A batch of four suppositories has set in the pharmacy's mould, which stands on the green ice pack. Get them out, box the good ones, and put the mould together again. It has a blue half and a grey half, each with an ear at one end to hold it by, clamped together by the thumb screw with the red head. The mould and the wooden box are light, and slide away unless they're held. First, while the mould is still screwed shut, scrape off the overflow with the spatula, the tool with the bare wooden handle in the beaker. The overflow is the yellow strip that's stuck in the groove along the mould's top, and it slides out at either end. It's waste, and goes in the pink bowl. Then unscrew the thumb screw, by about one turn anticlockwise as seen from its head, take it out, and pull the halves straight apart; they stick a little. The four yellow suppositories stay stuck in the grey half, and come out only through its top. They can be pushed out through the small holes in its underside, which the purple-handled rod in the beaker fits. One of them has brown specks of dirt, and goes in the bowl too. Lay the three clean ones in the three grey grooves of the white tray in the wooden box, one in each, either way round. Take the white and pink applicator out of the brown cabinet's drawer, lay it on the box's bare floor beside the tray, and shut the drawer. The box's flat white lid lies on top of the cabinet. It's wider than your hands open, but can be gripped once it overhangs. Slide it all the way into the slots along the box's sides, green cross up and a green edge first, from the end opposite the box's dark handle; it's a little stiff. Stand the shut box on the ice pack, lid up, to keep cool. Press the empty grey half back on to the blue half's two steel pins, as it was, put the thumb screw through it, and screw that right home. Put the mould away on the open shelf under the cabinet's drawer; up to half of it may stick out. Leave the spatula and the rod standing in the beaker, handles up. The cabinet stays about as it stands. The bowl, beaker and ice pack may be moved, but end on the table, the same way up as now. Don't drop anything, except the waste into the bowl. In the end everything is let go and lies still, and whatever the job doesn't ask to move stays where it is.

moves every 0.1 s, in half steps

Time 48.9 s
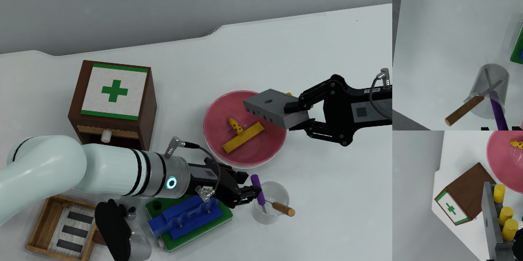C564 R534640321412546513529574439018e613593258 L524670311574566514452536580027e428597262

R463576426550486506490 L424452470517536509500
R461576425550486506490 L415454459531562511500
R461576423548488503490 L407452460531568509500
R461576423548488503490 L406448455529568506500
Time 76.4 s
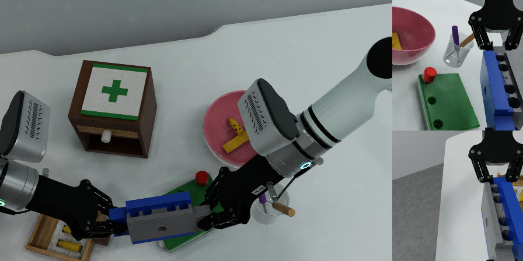C564 R505667296433565465485534593018e587600281 L477669296574566487515466407019e419596258

R501500504
R499500504
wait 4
R500500502500500500516
R500502502500500500516
R500502500500500500514
R501500492
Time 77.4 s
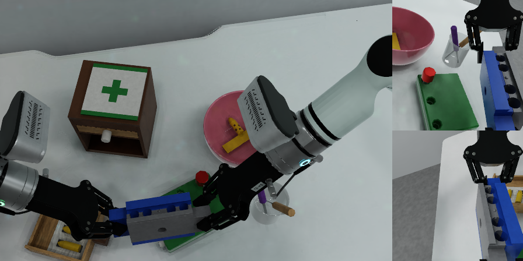C564 R505667298432566467486533593033e586600281 L478669296574566487515465407019e419596258

R501500492
R503500494
R503500494
R517484505
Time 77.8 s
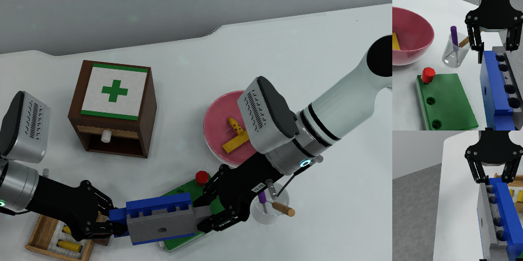C564 R506667297433565466486534593033e587599281 L478669296574566487515465407019e419596258

R534468513
R536470528507498493500
R529480533514494488500
R513488520511494492500 L494504497492474497490
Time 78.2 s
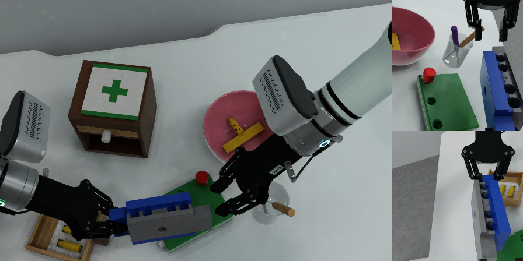C564 R512662302436570468485530594033e590595283 L478669296574566489518464408019e418597255

R505496505 L488506496485448494490
L477510490481440491490
L477508492481440489490
R496516514516488488500 L479506495480440483490
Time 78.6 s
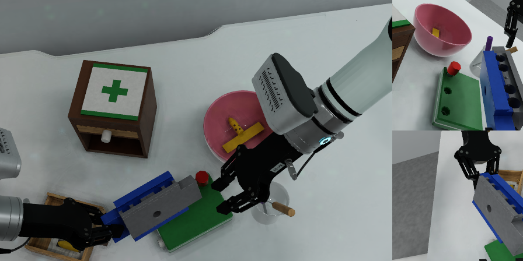C564 R513663303439573469484527595033e589594284 L475670296579560512549450428019e413605235

R492530527534476477500 L479506495481440481490
R483530534540470474500 L481508493479442477490
R481532532537468471500 L483506491480444473490
R481532532535468469500 L483508493478444470490
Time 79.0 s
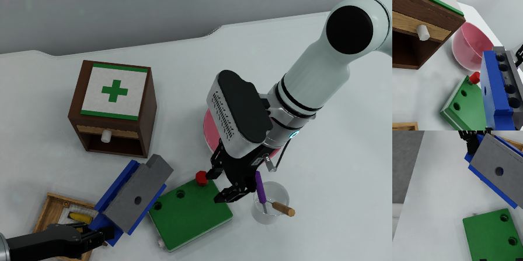C564 R511670310461590480469508595033e581590290 L472671294579550536562432460019e416610217

R479530531533468467500 L483506493479446466490
R481532532529466466500 L488504496489468480490
R481532532527464466500 L494504497495490493490
R483532532526466463500 L500498502
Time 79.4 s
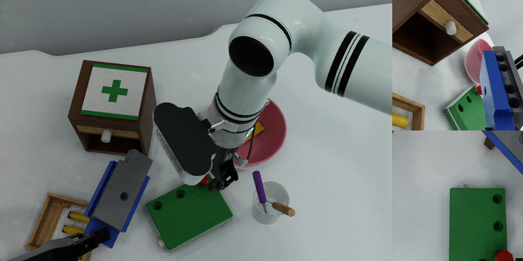C564 R508677317488599494449498586033e564586295 L470672294577544547559423477019e420612209

R483532530522466461500
R487520516512478475500
R494504501503494492500
R502500500
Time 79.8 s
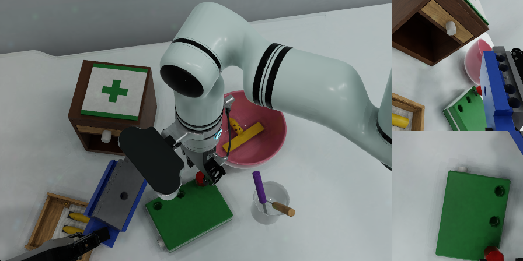C564 R506680320502600501439500579033e550584294 L470672294577544547559422477019e420612209

hold
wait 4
R502526500502498500500
R502552500
R501556496
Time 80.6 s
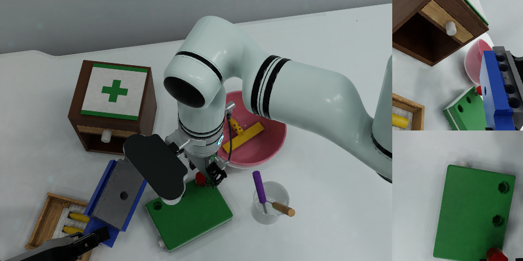C564 R507686321502600502438499578033e549586293 L470672294577544547559422477019e420612209

R499546496
R496524497500500502467
R497508495500500502467
R496502497500500502480
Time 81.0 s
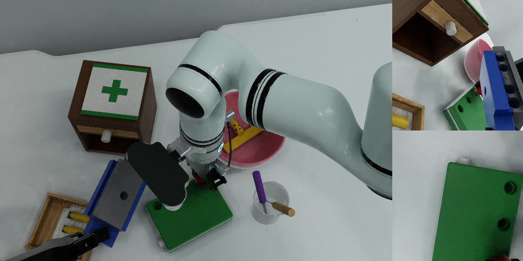C564 R507690320501600502438499578021e548588291 L470672294577544547559422477019e420612209

R496502499500500502480
R496500499500500500480
R496470497
R496442497
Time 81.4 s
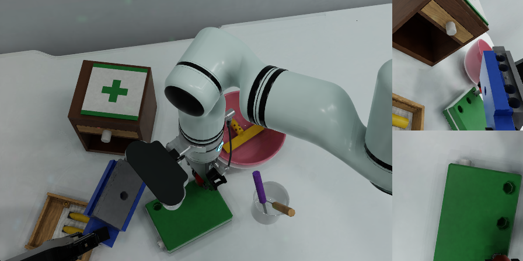C564 R507687320502600502438500579021e549587292 L470672294577544547559422477019e420612209

R490436497503474507490
R483446491504452513490
R488466486506428511490
R492480489509410507490
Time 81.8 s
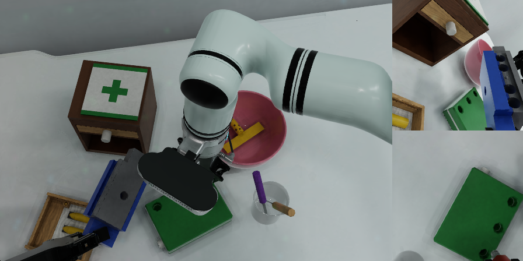C564 R505677318494600505411492545021e558584296 L470672294577544547559422477019e420612209

R488482486511406508490
R486478486513410508490
R484476483517410509490
R484476483519408509490
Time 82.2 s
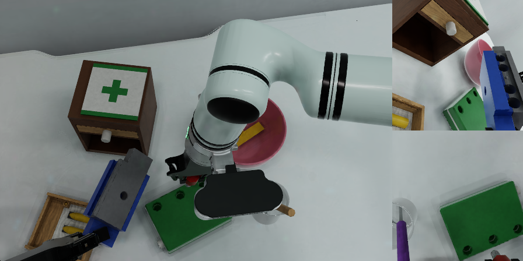C564 R502673315484598508404486476021e566581297 L470672294577544547559422477019e420612209

R484476485523408508490
R486476486525410508490e535470507
R484476483527410506490e531466509
R486476486530412504490
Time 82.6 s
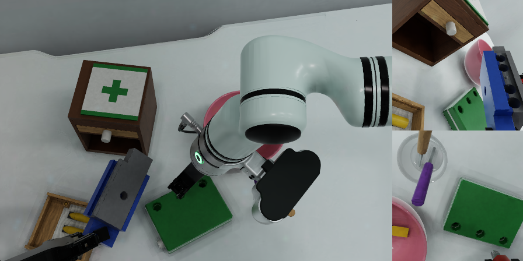C564 R499669312473596512441494419021e573576298 L470672294577544547559422477019e420612209

R482474485532412505490
R484474485534412503490
R486476484538414502490
R484474483540414502490
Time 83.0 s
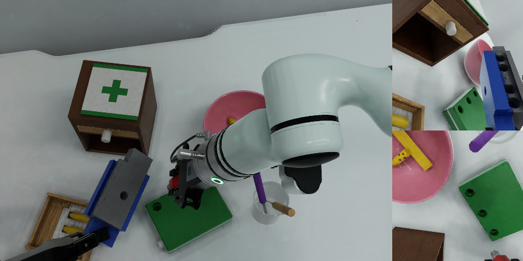C564 R496664309463591516503518402022e577571299 L470672294577544547559422477019e420612209

R482474483542414500490
R482474485544416501490
R483474481547418499490
R484474483549420497490
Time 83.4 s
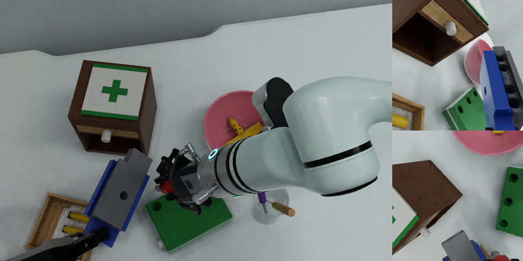C564 R493659306453586520557547433022e580565299 L470672294577544547559422477019e420612209

R482476483551418496490
R484476483554420494490
R488480486554420490490
R490486488554420488490e496484501
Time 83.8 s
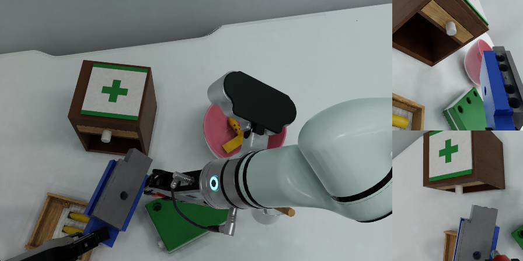C564 R490655304445581522583556499022e579561300 L470672294577544547559422477019e420612209

R475500494539446496490e502526498
R461512492521474505490
R471510494507490507490
R489502494
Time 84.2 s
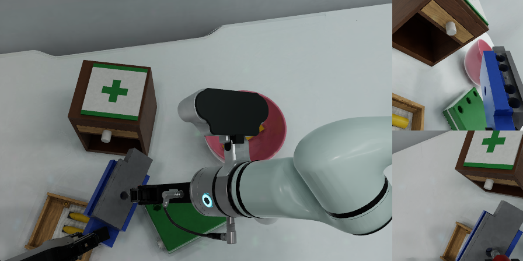C564 R485656303440577523580556523022e579566299 L470672294577544547559422477019e420612209

R496498499
R496498499
R496498499
R496498499
R496498497
hold
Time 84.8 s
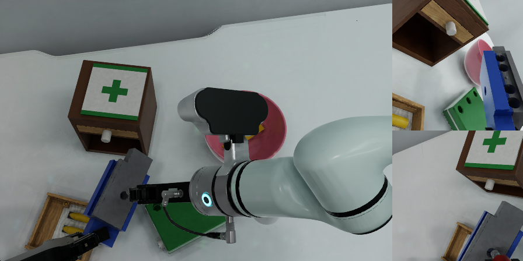C564 R485656303440576523580556523022e579566299 L470672294577544547559422477019e420612209

hold
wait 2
R496506499492502499490
R492514499484502500490
R483526507490500499490
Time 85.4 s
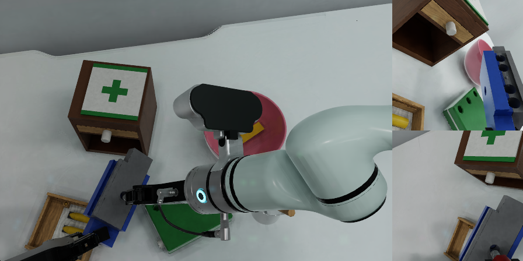C564 R483658303440578518580557518022e577566300 L470672294577544547559422477019e420612209

R478534515e484538498
R477528507e493546493
R487520506
R493510503472536512490
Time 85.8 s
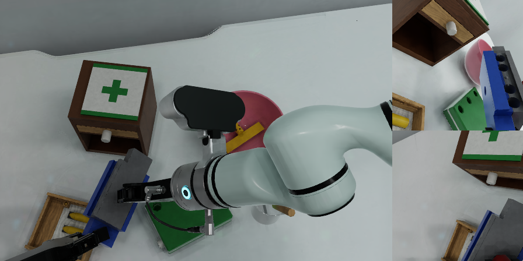C564 R480663304440578518580559512022e576573299 L470672294576544547559422477019e420612209

R498504502446570522490
R498502500436582525490
R498502500436582523490
R498502500438580525490
